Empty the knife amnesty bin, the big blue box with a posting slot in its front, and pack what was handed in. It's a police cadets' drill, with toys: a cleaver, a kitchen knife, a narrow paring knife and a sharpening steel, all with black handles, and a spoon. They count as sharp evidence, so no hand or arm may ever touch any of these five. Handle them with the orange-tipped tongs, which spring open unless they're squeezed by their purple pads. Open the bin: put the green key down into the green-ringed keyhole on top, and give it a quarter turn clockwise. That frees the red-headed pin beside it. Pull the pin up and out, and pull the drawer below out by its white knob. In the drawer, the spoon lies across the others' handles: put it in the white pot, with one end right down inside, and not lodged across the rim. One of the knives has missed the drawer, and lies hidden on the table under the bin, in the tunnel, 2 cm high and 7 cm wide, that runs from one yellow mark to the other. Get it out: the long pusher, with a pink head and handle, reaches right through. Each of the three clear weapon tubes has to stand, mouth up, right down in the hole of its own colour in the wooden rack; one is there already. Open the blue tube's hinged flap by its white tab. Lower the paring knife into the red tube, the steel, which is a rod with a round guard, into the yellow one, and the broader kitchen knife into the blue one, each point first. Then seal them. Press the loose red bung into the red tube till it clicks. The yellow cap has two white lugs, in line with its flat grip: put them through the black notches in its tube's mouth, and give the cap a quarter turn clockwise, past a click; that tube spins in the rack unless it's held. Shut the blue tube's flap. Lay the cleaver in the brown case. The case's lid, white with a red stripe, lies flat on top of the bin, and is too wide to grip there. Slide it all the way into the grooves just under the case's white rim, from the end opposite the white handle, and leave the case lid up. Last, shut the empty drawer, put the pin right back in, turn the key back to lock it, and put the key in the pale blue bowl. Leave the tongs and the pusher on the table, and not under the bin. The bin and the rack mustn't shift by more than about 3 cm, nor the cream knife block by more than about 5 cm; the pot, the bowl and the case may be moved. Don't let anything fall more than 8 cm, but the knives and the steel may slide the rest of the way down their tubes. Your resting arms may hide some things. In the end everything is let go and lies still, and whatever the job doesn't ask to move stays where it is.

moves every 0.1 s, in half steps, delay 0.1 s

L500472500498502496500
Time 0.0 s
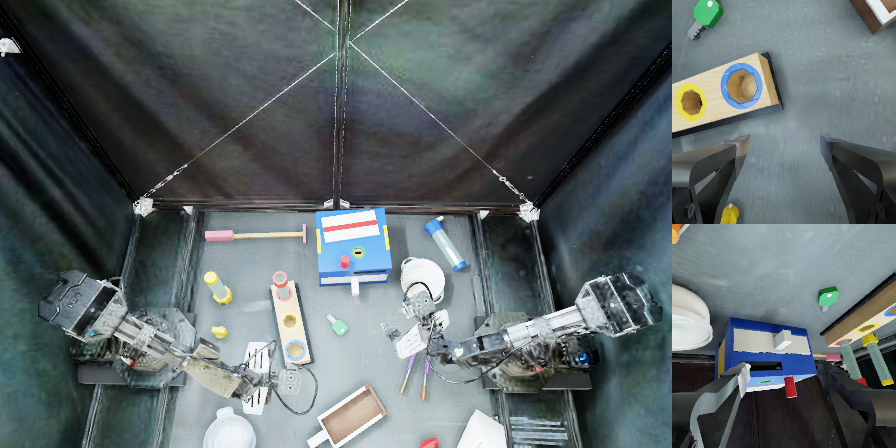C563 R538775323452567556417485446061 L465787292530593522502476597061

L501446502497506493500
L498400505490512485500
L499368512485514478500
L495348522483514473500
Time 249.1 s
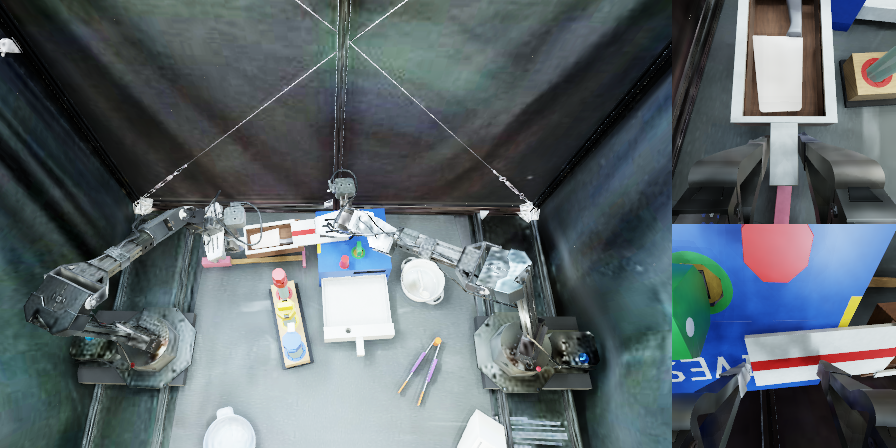C563 R502778386482589542402487486061 L439782374554584510482500598022

hold
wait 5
R482498500 L507500501
R465498497 L517498503
R455498493 L522498505
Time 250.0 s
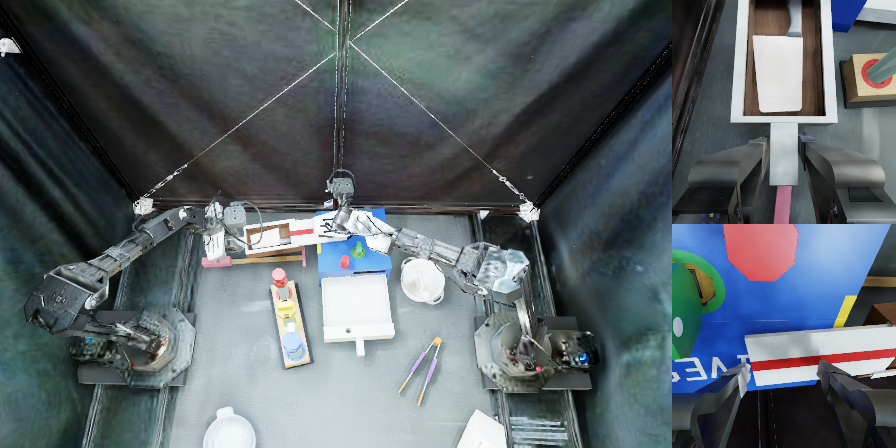C563 R501778386482589542402487486061 L440781374554584511481500598022

R448500489 L526500503
R446498488 L526502503
R447498487 L524502504
R466498494 L517504503
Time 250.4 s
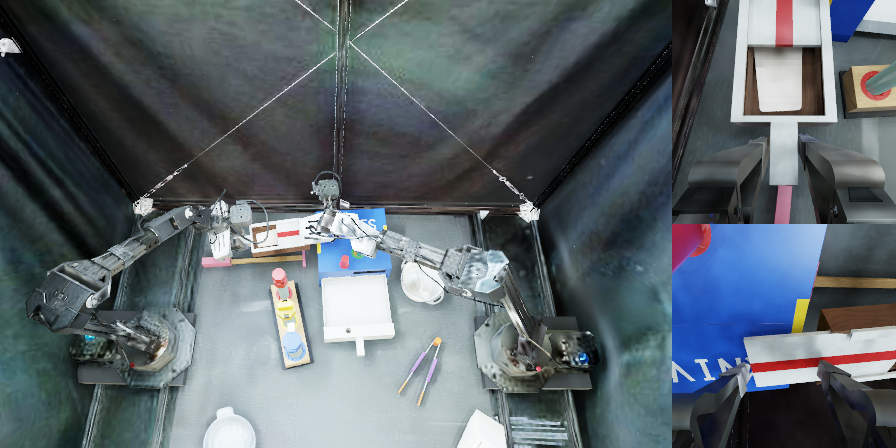C563 R492778384483589542402487486061 L444780375554583511481500598022

R471498494 L515504504
R473498499 L516504506
R474498497 L516502506
R479498497 L511504504
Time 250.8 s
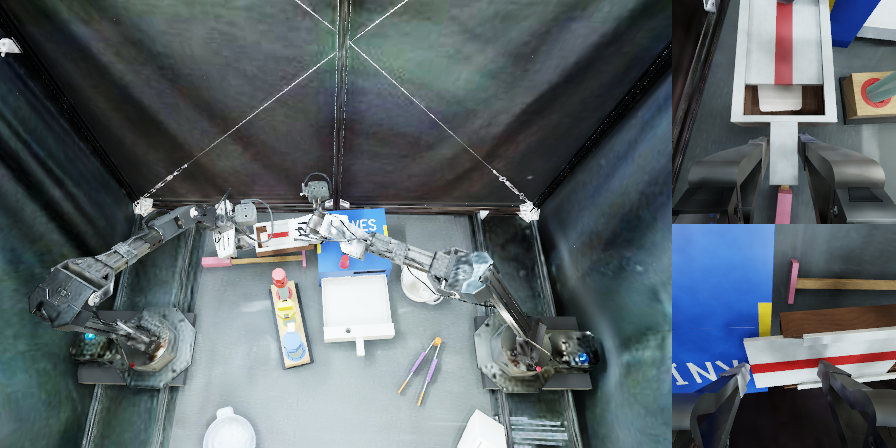C563 R486778383482589542402487487061 L446780375554584511481500598022

R483498497 L505504502
R486498498 L504504503
R491498500 L503504501
R491498500 L503504501
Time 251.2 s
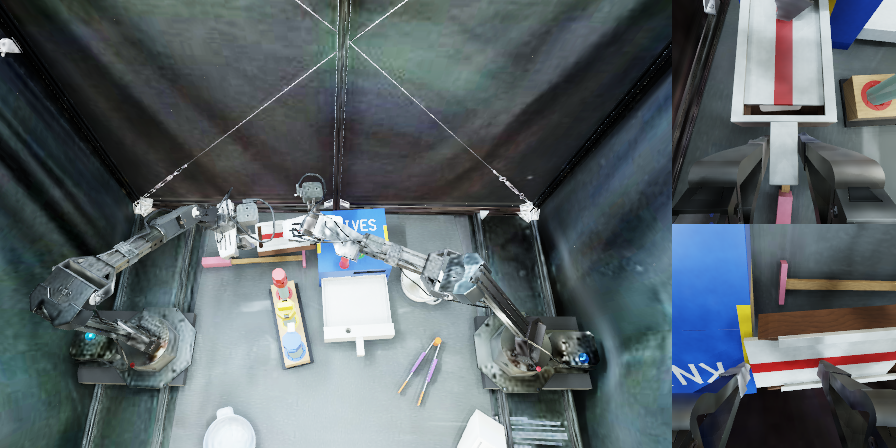C563 R483778383483589542402487487061 L447780375554584511481500598022

R491498500 L503504501
R488498499 L503504501
R488500499
R494498501
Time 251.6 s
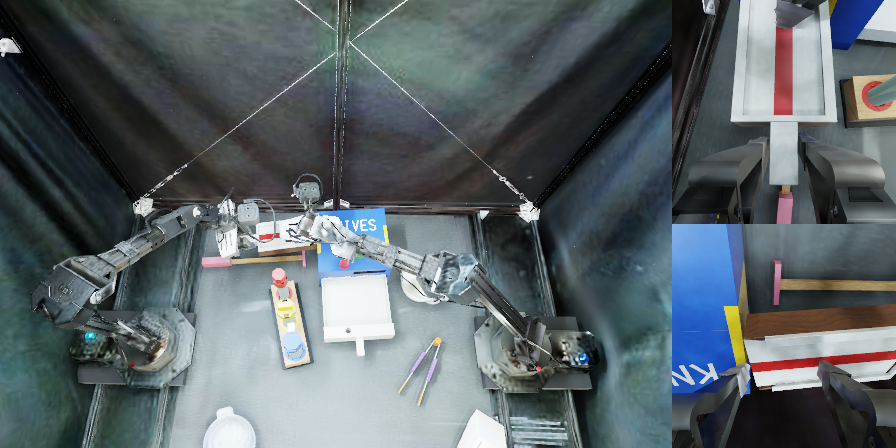C563 R481778383482589542402487487061 L447780376554584511481500598022

R495498498
R496496497
R496498497
R496498497
R496498497
R496498497
R496498497
R506478499 L480496496
R517458503 L459494493
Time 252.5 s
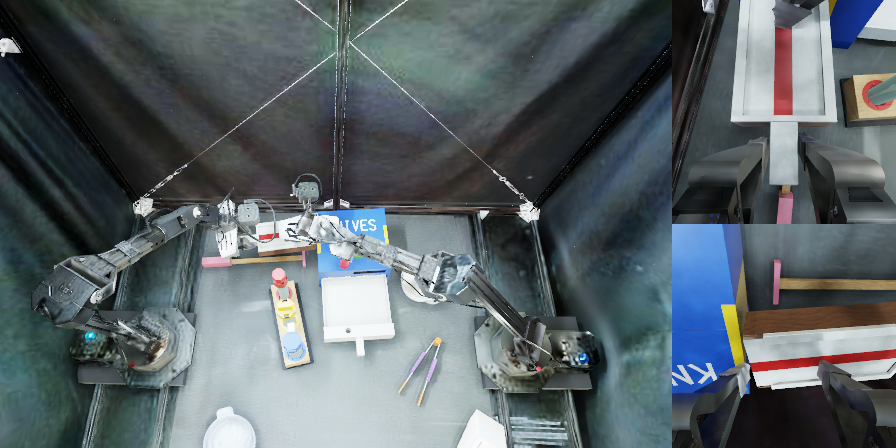C563 R481778383483589542402487488061 L447781376553584510481500598022

R525426501503500501460 L458470491500504500490
R532396502504502500460 L461448492501506502490
R538370486509504500460 L475408490501516502490
R542356471512506503479 L485374492502522499490
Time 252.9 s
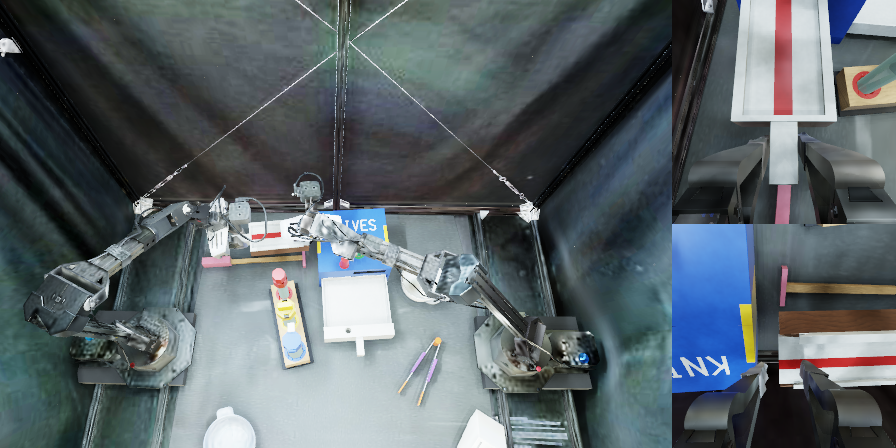C563 R484773380487590540401491488021 L443775374554584508486500599022

R557364438512504503493 L485352487502526499490
R572384415510504502500 L482346482502528499490
R585414400509504500500 L481346469502532499490
R591434397511506499500 L478350458502536499490
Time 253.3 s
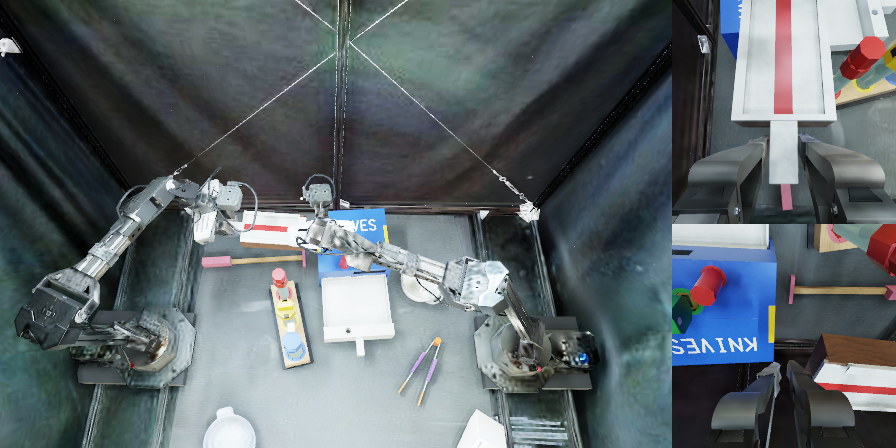C563 R490758370488589544401492489004 L442753372555583499501500600022

R593456394510506498500 L474376446502542499490
R593474394510504498500 L474398437501544497490
R594494395508504498500 L475438432499544498490
R593508398508504498500 L473468429499544498490
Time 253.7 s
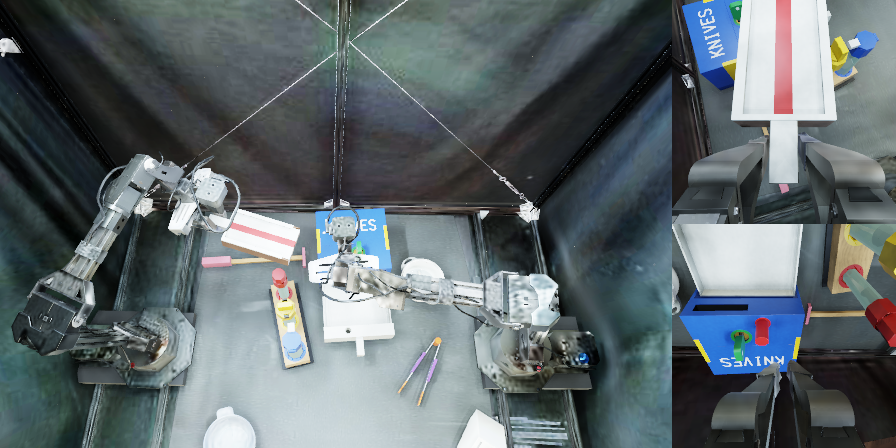C563 R505752345491587548401494492004 L440730362554583483529500596022

R589528402508504498500 L473512429499542498490
R586542406509504496500 L476544425499544498490
R580560413509502496500 L479592428497542499490
R575572420509502496500 L480624430496542502490
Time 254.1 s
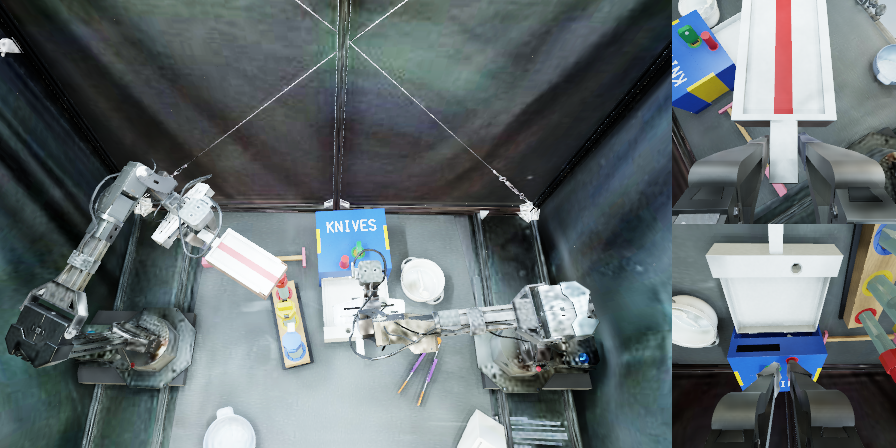C563 R519759325494586551400496494004 L436731351550582471554497584022

R564590434507504497500 L481640442495536503490
R557602444507504497500 L482642453495532503490
R545614463509502496500 L484648461495528503490
R537624476508502494500 L486654465495526503490
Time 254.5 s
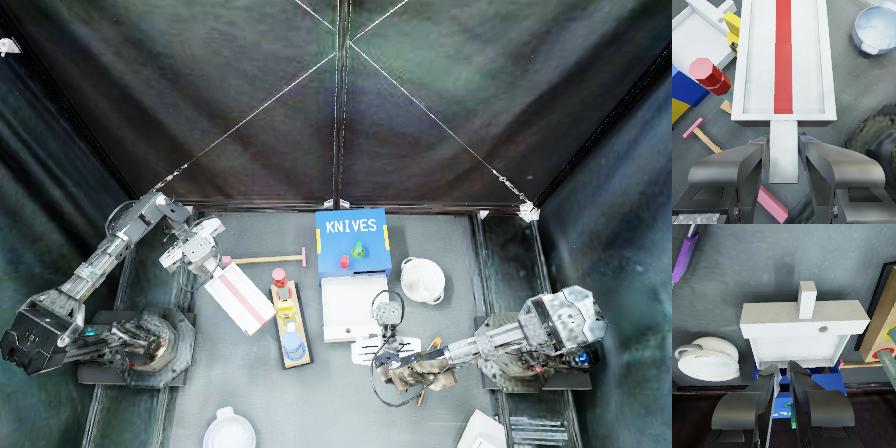C563 R529776310495584554400497496004 L435753342543581461572495569022

R525610492508502494500 L486658471494524505490
R519594502506502495500 L485660474494522505490
R513568509506502495500 L487646477494520505490
R511550515505502496500 L485632478494516505490
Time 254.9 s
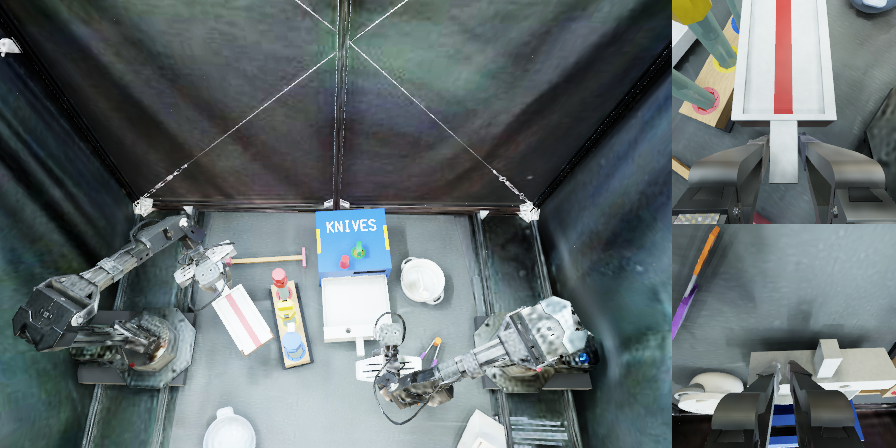C563 R532794306497583555400498497004 L435780340537581455581495558022

R510528515505500496500 L486604480493512503490
R509512514 L487582482493508503490
R510504515 L489566481493504503490
R510502515 L487560477493502503490
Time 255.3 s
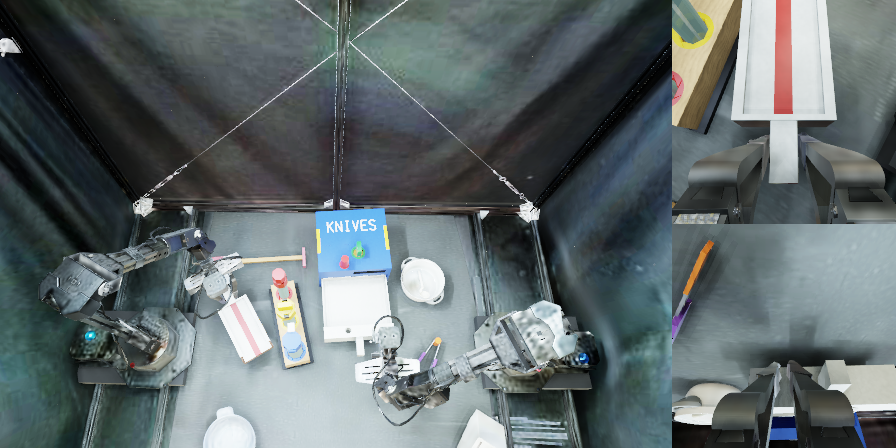C563 R532799306497583556400499496004 L435797340534581453585495552022

R510502515 L486552476493502503490
R510502515 L484546476493502503490
R509502514 L485528478493502503490
R505500511 L484516476493502503490
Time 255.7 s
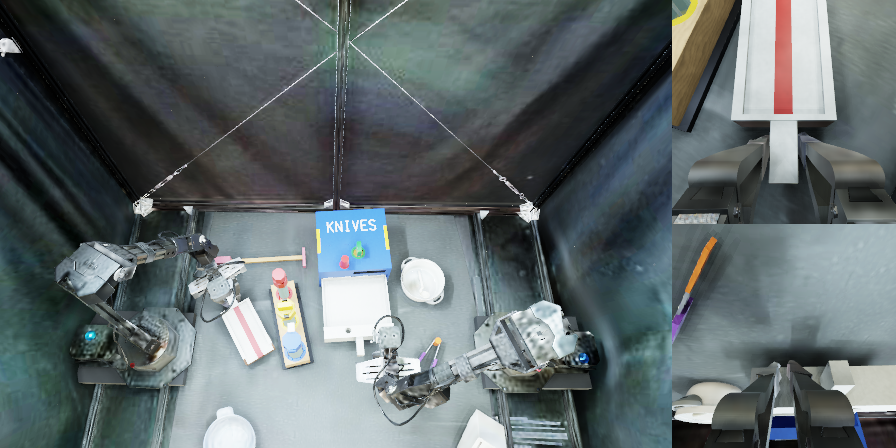C563 R533799306498582557400500496004 L436804340534581453585495552022

R502500508 L484508476493502503490
R501500506 L484506476493502503490
R500500504 L484506476493504503490
L484506476493502503490
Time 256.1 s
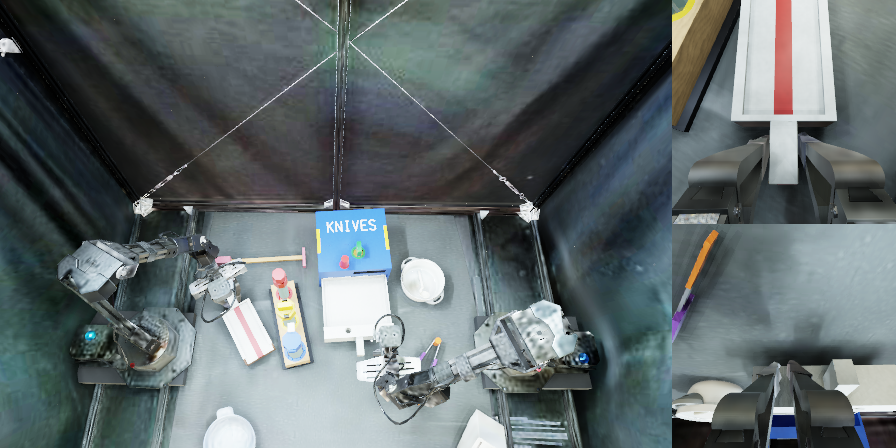C563 R533799307498582557400500497004 L435805340534581453585495552022

L486504480495502503490
L490502489
L496500495
hold
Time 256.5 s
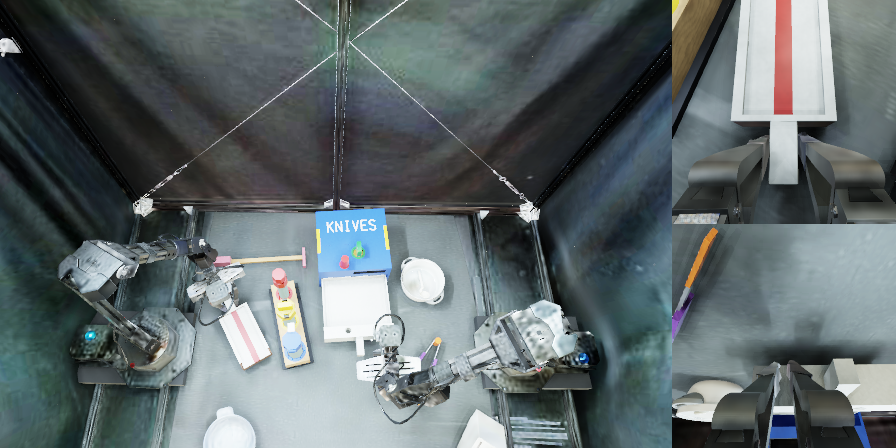C563 R533799308499582557400500497004 L434806337532581450586497551022

hold
hold
hold
L500500500500500500524
L500500500500500500524
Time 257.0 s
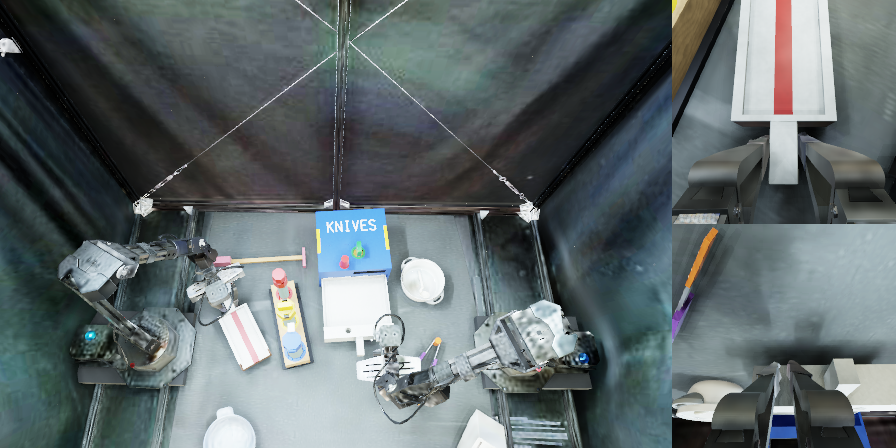C563 R533799308499582557400500497004 L434806337532580450586497551024

L500500500500500500519
hold
hold
hold
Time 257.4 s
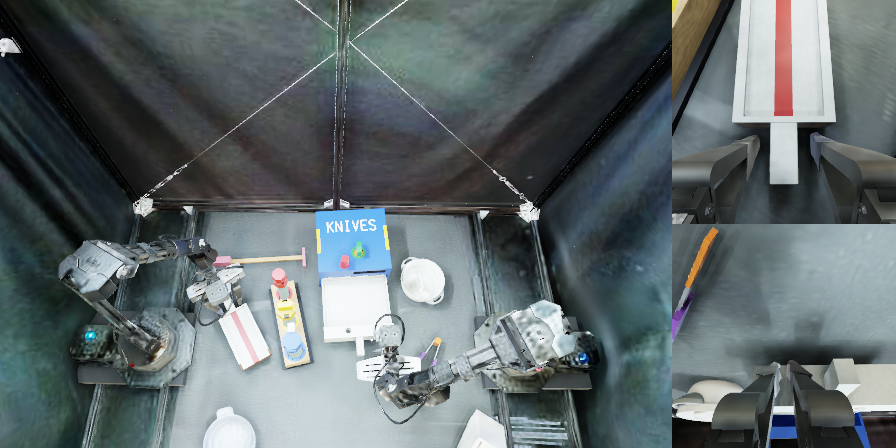C563 R533799308499582557400500497004 L434806337532580450586498551044

hold
L501474502
L501448502
L504412505502498499492
L507390510504498498492
L518370514504496498495
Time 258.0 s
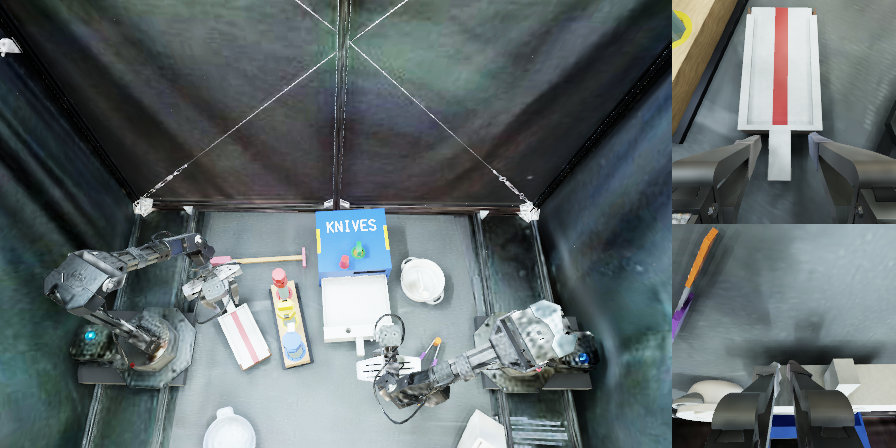C563 R533799308499582557400500497004 L433796336532580449585499552039

L527360516504494500500
L546358518506494499500
L563358521506496499500
L585368524505496497500
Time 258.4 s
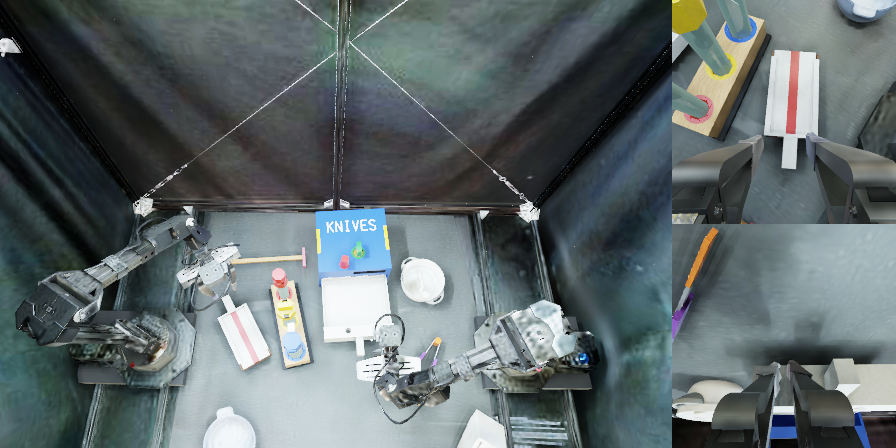C563 R533799308499582557400500497004 L438773338534581451582500557037

L598376529505496497500
L615394532504494498500
L626408533503492496500
L637428537505492496500
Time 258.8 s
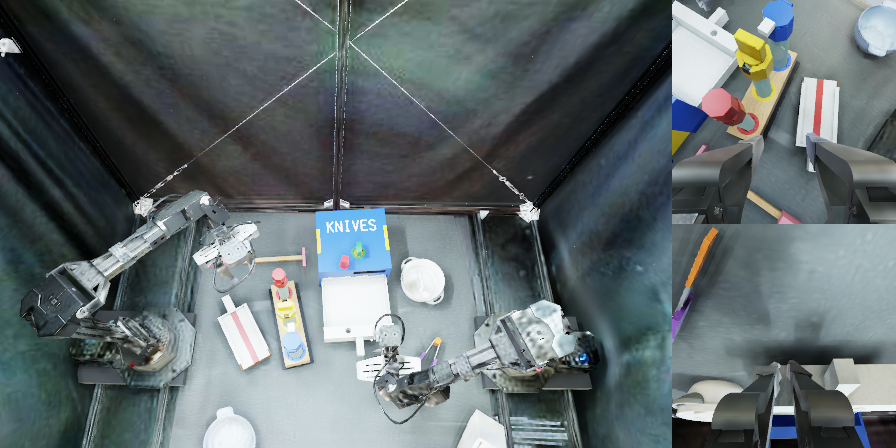C563 R533799308499582557400500497004 L453754343535582454579501562037

L644440538505492496500
L651460539505492496500
L653474538505492496500
L653496538505490496500
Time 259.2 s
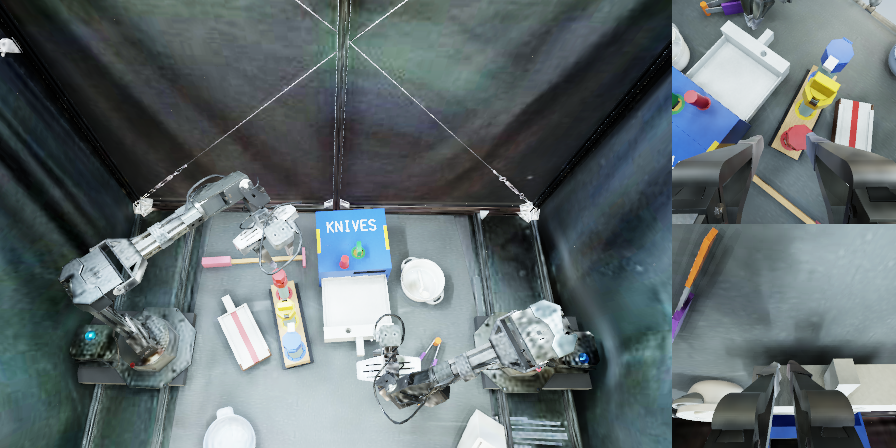C563 R533799308499582557400500497004 L477747350537582457574502567037

L650512537505490496500
L635536533506490495500
L619550527506490495500
L588556518506490495500
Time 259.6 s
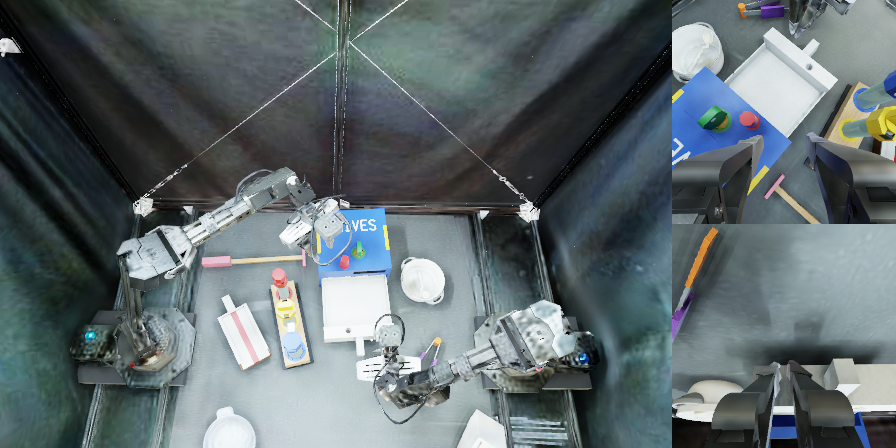C563 R533799308499582557400500497004 L500755357538583460569503572037

L562554510506490495500
L540536505506494493500
L525524501504496494500
L514508496505498496500
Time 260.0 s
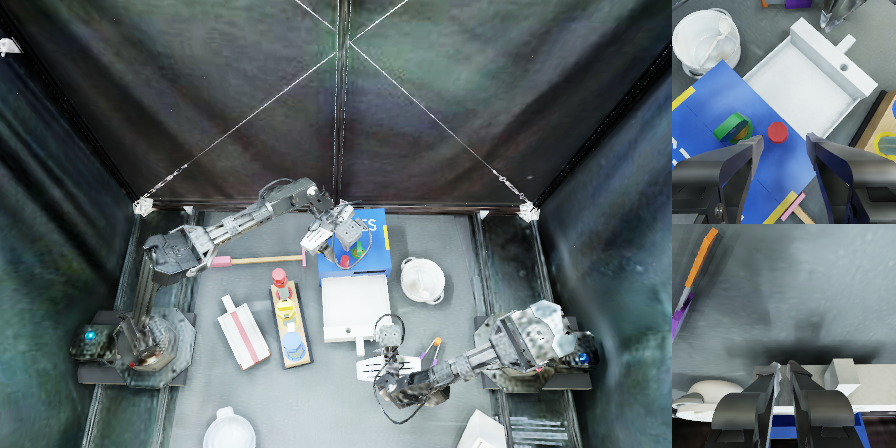C563 R533799308499582557400500497004 L508766360540584463565502576037

L513494494504500494500
L512484492504502494500
L512480492504502494500
L512480492504502494500
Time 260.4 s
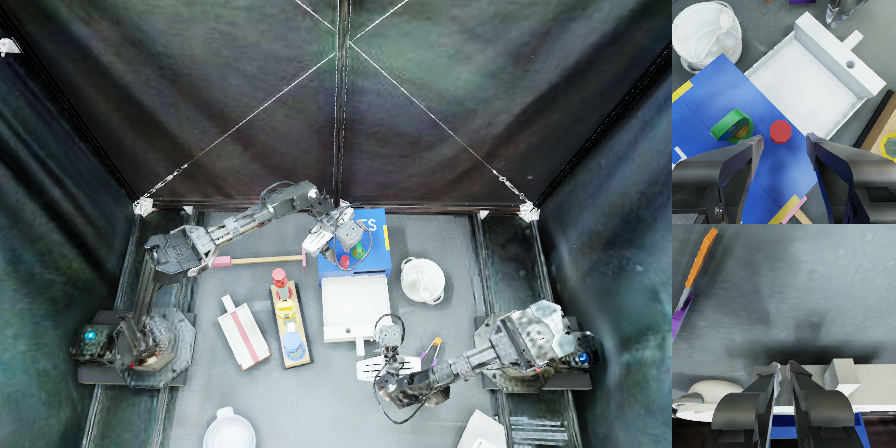C563 R533799308499582557400500497004 L509769360540584464564502577037

L512480492504502494500
L510482493
L507482497
L504482500
L501484502
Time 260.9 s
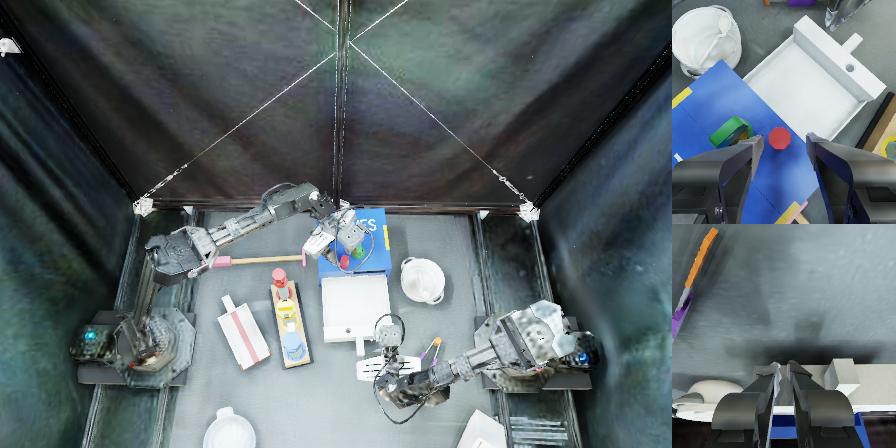C563 R533799308499582557400500497004 L510769359541584464565501576037

L501488502
L501490502
L501498502
hold
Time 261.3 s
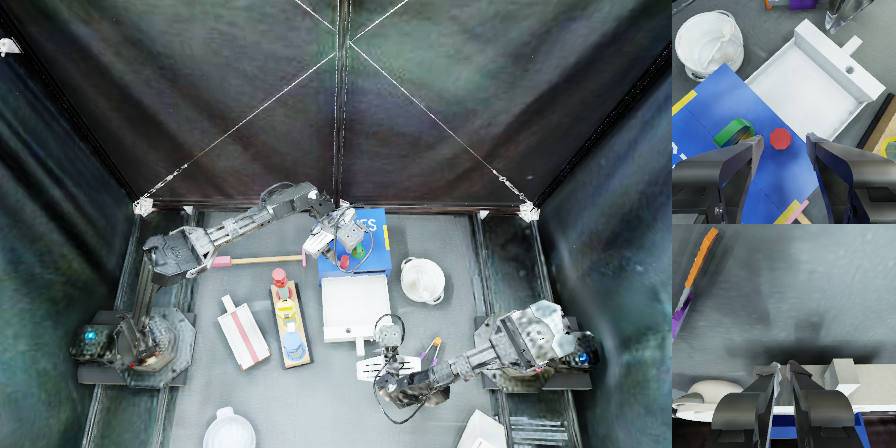C563 R533799308499582557400500497004 L510767359542584464565500576037

hold
L501512502
L502524499
L500532500
L496534497
L495534498
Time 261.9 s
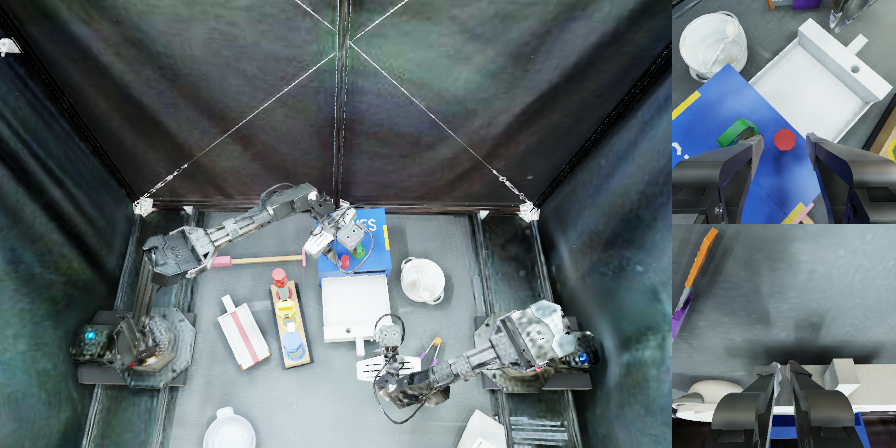C563 R533799308499582557400500497004 L511768360544583466565497576037

L494532496
L496534495496500506500
L496534495496500506500
L494538496496500506500
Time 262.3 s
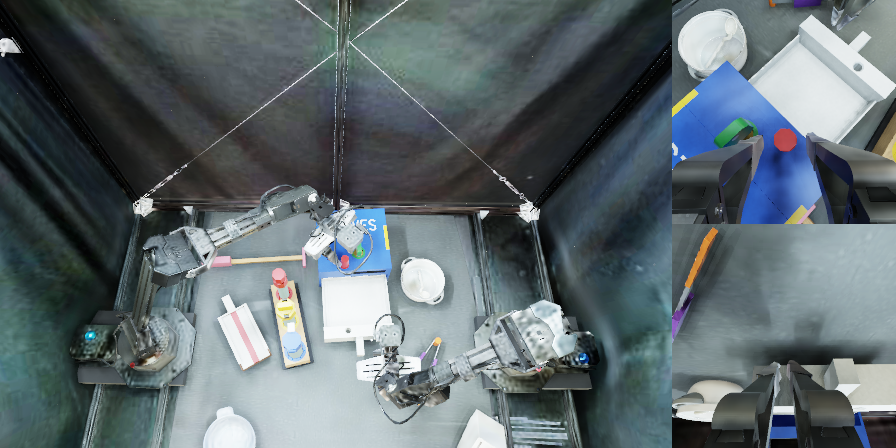C563 R533799308499582557400500497004 L511770360544583466565497576037

L494542496496500506500
L494542496496500506500
L494538496494500507500
L494532496496500506500
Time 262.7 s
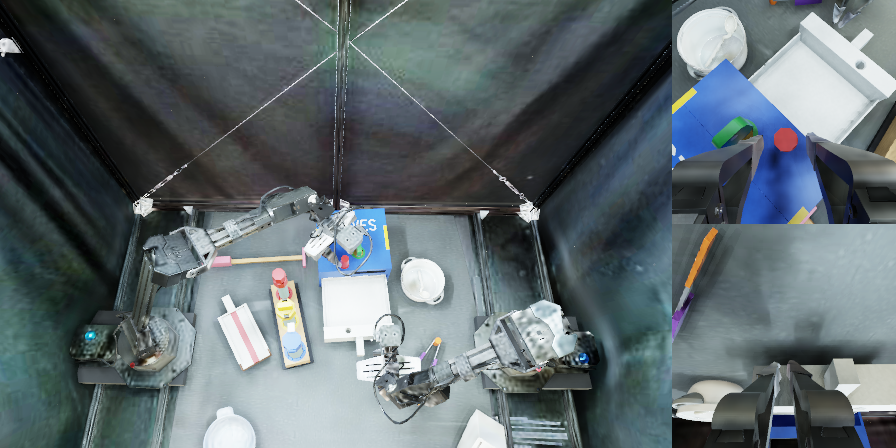C563 R533799308499582557400500497004 L511771360544583466565496576037

L495530494496500506500
L495530494496500506500
L494528496496500506500
L496522495
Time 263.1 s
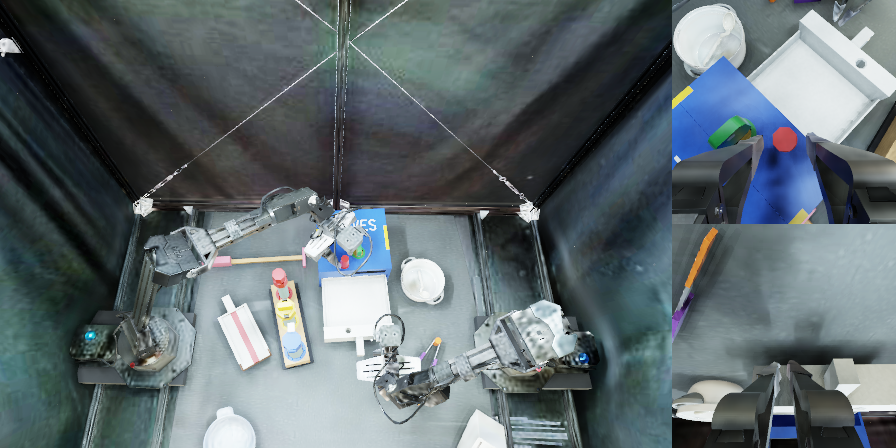C563 R533799308499582557400500497004 L511773360543583466565498576037

L496514497
L499508498
hold
hold
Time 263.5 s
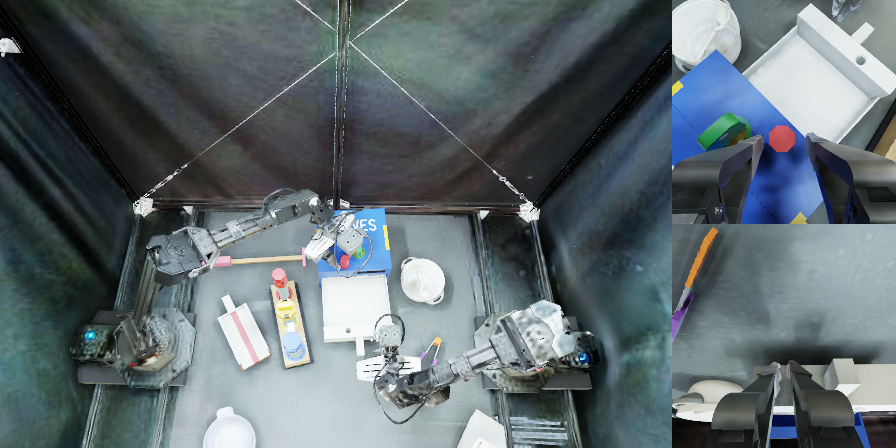C563 R533799308499582557400500497004 L510775360542584465565499576037

hold
hold
L499500498500500500463
L499500498500500500463
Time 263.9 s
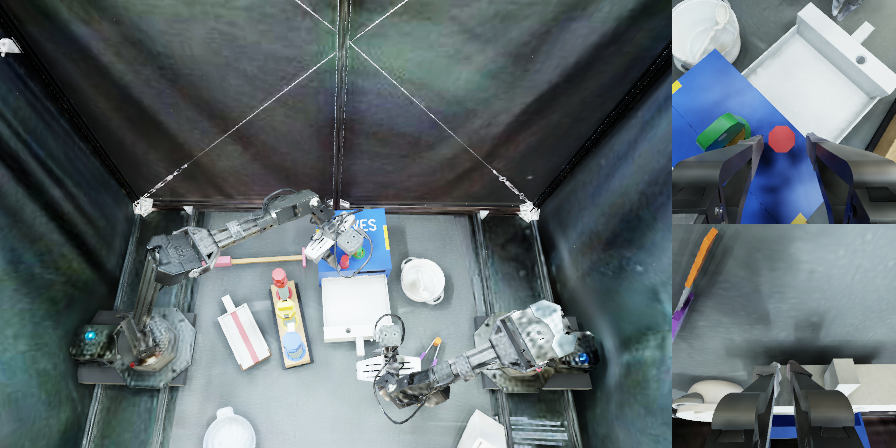C563 R533799308499582557400500497004 L510775360542584465565500576030

L500498500500500500478
L500500500500500500481
L500500500500500500481
L500500500500500500481
L500480500
L498460501
L501448502
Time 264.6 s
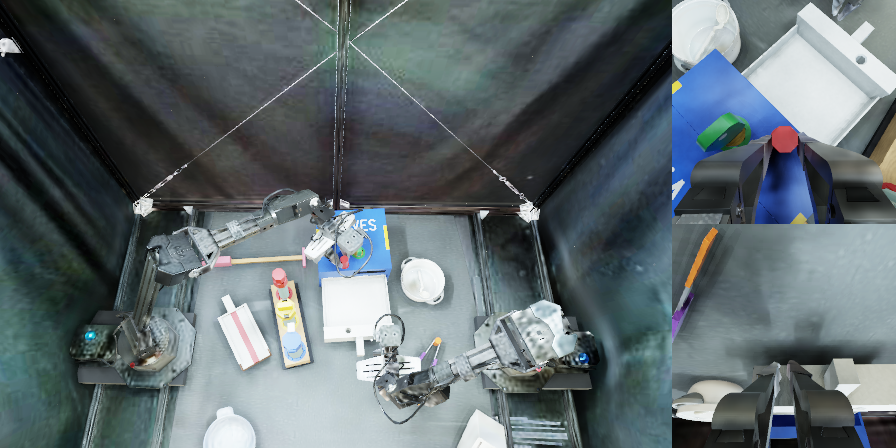C563 R533799308499582557400500497004 L510775360542584465565500576020

L501444502
L501456502
L501468502
L501474502
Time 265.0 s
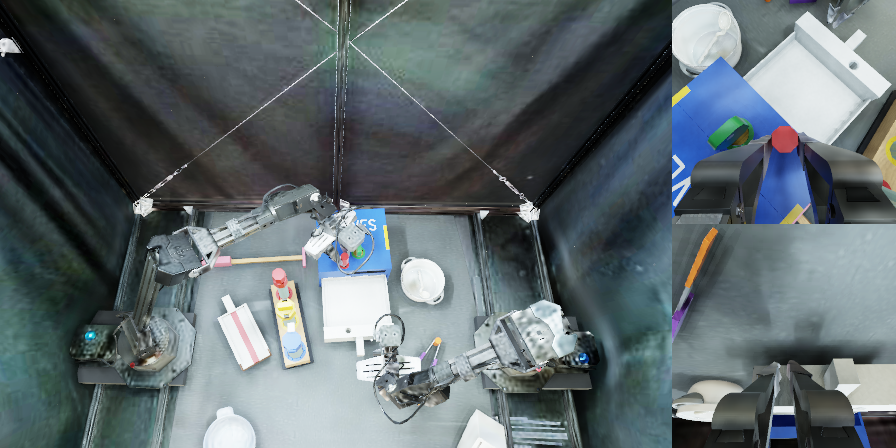C563 R533799308499582557400500497004 L510770360540584464565501576020

L501474502
L499476503
L501478502
L500482500
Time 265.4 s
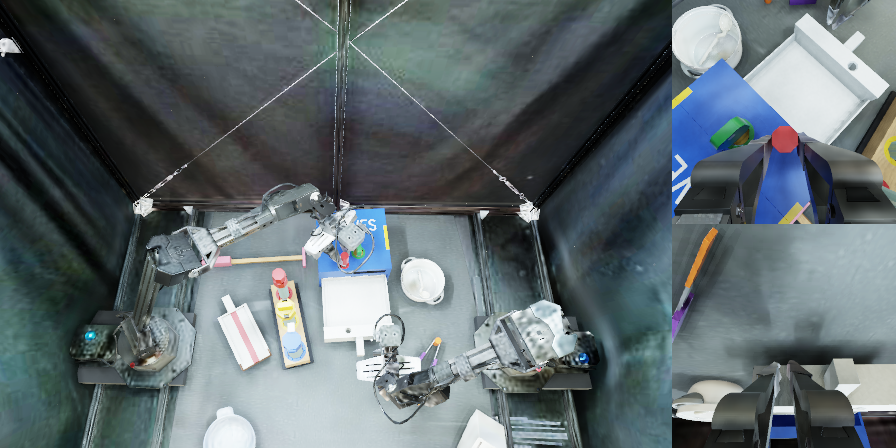C563 R533799308499582557400500497004 L510769360541584464565501576020

L500490500
L501494502
hold
hold
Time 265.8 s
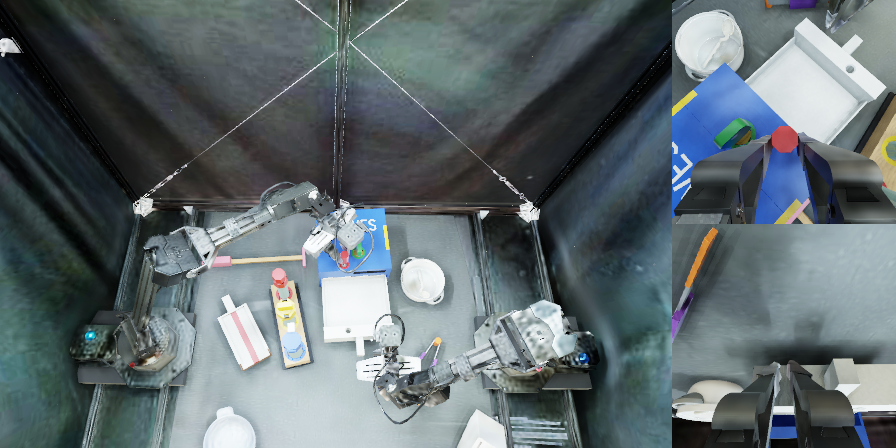C563 R533799308499582557400500497004 L510767359541584465565500576020

hold
R499500525
R497500550
R497500572
R499496582
R499494582
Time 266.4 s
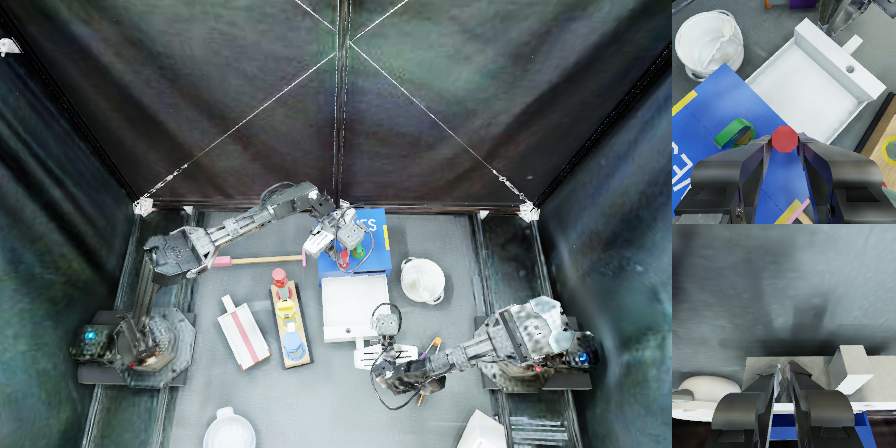C563 R532800316499582557400501497004 L510767359541584465565500576020

R499492587
R498494589
R498492589
R500492589
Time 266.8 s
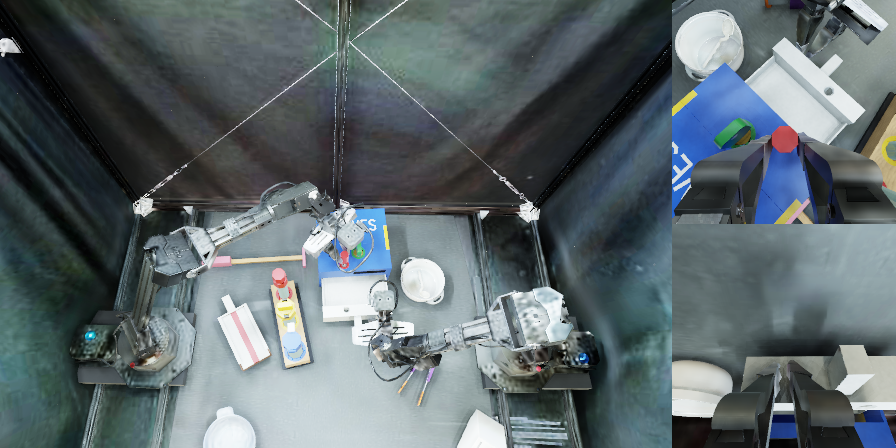C563 R531800330499582557400501497004 L510767359541584465565500576020

R499492587
R497492583
R498492579
R496492562
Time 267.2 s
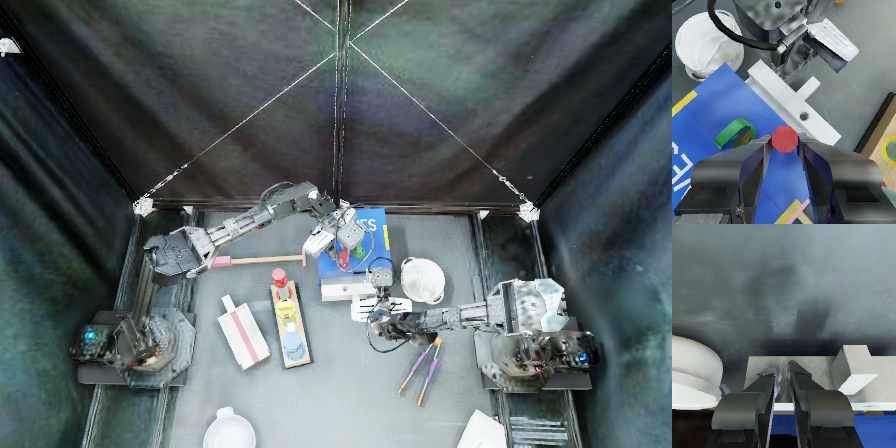C563 R531800344499582557400502497004 L510767359541584465565500576020

R495492545
R493496532
R493496528
R495498527
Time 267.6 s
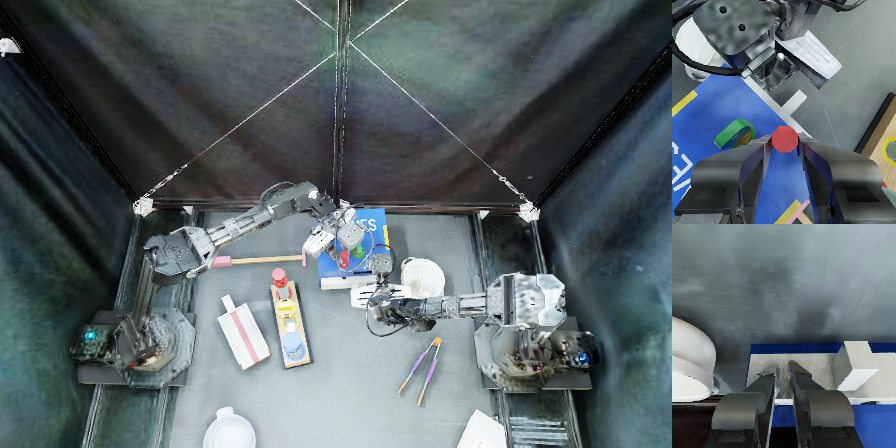C563 R530799351499582557400501497004 L510767359542584465565500576020

R496498529
R494498520
R495498513
R497498508
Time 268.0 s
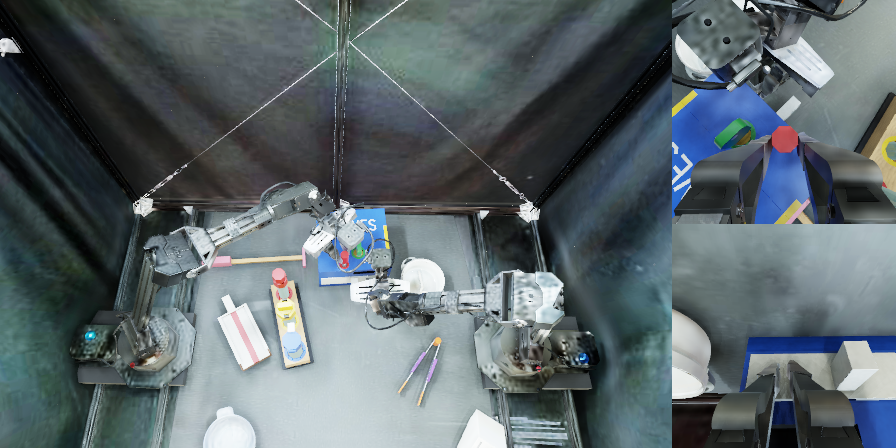C563 R530799355499582557400501497004 L510767359542584465565500576020

R497498504
R497498504
R497498504
R497498504
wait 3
L500506500
L500512500
L500516500
L499520498
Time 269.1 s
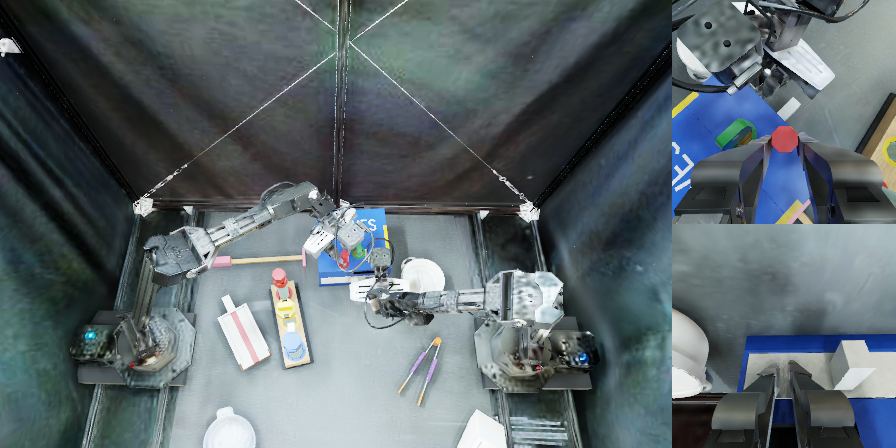C563 R530799355499582557400501497004 L510767360542584465565499576020

L496524497
L496526497
L496528497
L496530497
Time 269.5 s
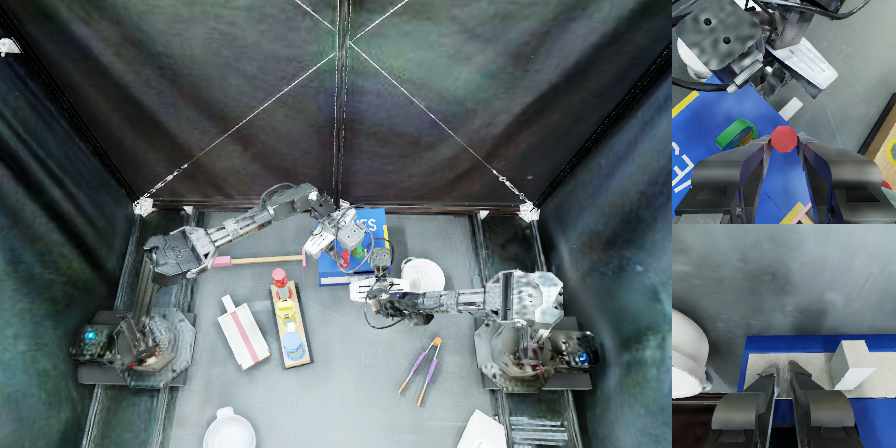C563 R530799355499582557400501497004 L511768360543584465565498576020

L496530497
L496530497
L496532497
L496534497
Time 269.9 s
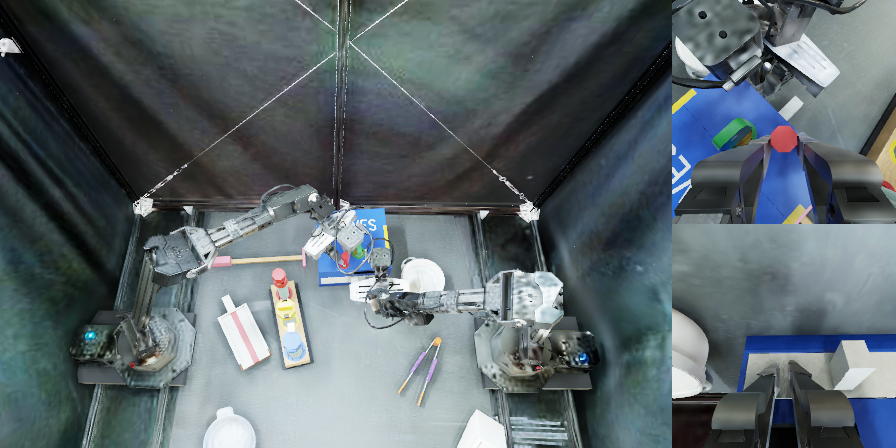C563 R530799355499582557400501497004 L511770360543583466565498576020

L496534497
L496536497
L496538497
L496534497
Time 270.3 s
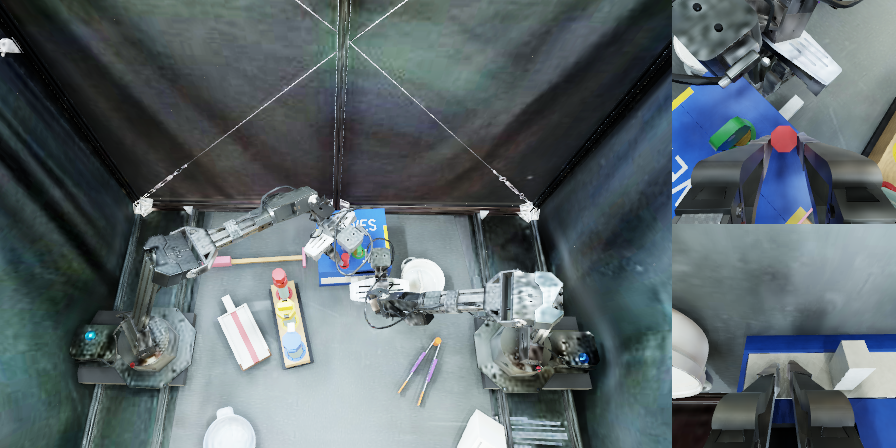C563 R530799355499582557400501497004 L511771360543583466565498576020

L496532497
L496528497
L496528497
L496526497
L496526497
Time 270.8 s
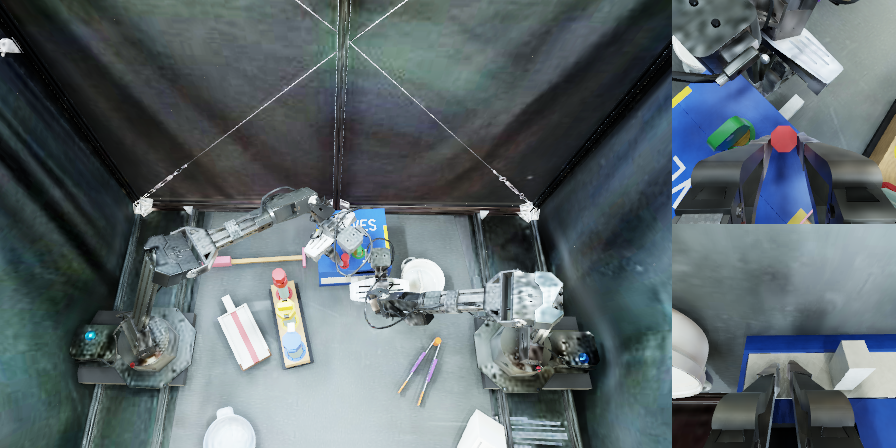C563 R530799355499582557400501497004 L511772360543583466565498576020

L496520497
L496514497
L497506499
L497504499
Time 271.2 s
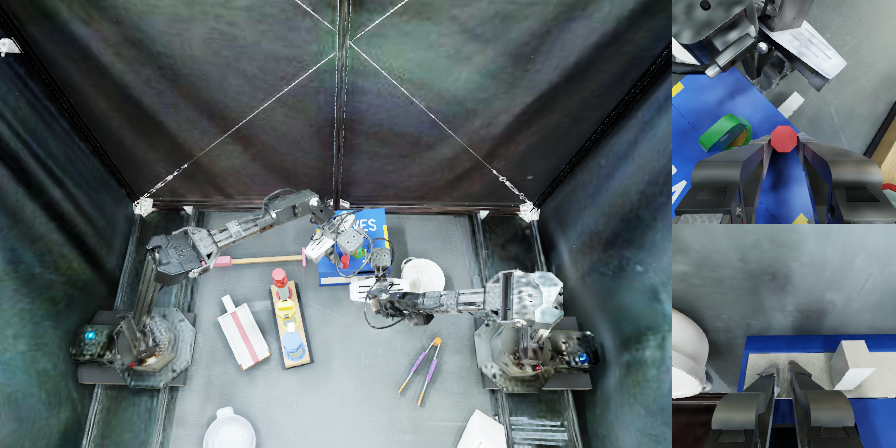C563 R530799355499582557400501497004 L510775360542584465565499576020

L497502499
hold
L497500499500500500517
L497500499500500500517
L500500500500500500513
hold
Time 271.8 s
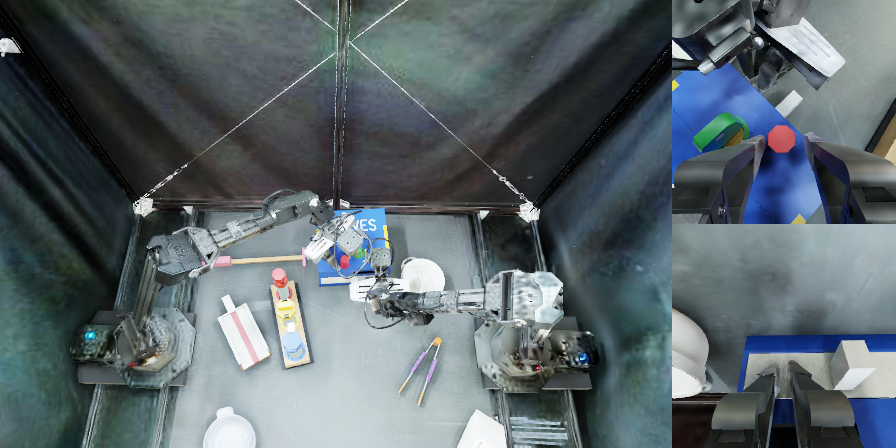C563 R530799355499582557400501497004 L510776359542584465565500576034

L501496502
L501496502
hold
R502492477 L501470502
R505484449 L500442500
R502468435498500501526 L487414491502492499500
